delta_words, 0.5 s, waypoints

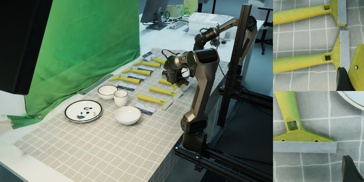R 341 681 1330, -5 100 3, 57 0 82, 22. L 212 637 1134, 24 78 57, 81 16 -56, 28. Camera 746, 0 52 86, 100 0 0

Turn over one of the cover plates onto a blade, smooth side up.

R left 3 down 50 near 3 close 22 L left 2 up 1 away 3 tipaway 1 tipleft 1 close 7
